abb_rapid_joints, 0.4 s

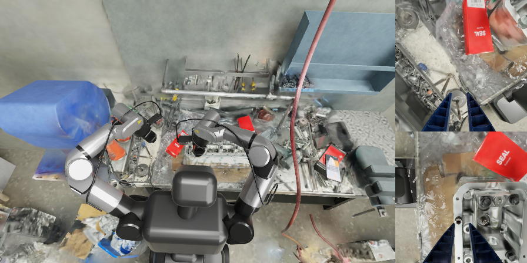R joints 39 -168 -71 -95 42 -68 56, 351 -25 179, 1 17 -99, 100 4 2, 20. L joints 24 139 51 -100 -46 -73 -89, 380 215 234, 21 -15 -97, -58 -81 0, 20. Camera -169 -48 1207, 53 2 -85, 5 -100 1
T_ROB_R: MoveAbsJ [39.0,-167.6,-70.7,-95.2,41.6,-67.9,56.1], vmax, fine, tool0;
T_ROB_R: g_MoveTo 19.6;
T_ROB_L: MoveAbsJ [23.8,139.3,51.0,-100.1,-45.9,-73.4,-89.3], vmax, fine, tool0;
T_ROB_L: g_MoveTo 20.2;

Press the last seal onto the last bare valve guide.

T_ROB_R: MoveAbsJ [42.4,-167.5,-71.7,-98.2,44.7,-65.2,58.2], vmax, fine, tool0;
T_ROB_R: g_MoveTo 20.6;
